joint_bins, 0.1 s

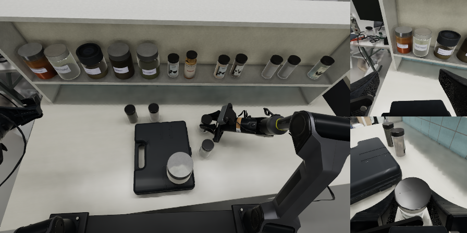R joints -16 118 -46 -90 -59 27, 363 -182 65, 38 80 -46, 90 -44 -1, 42. L joints 15 52 -40 -2 17 2, 298 373 308, 88 22 -41, 24 -97 0, 99. Camera 14 -21 694, 51 -5 -86, -5 -100 3

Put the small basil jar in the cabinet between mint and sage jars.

128 123 128 125 128 134 0 128 128 128 128 128 128 255
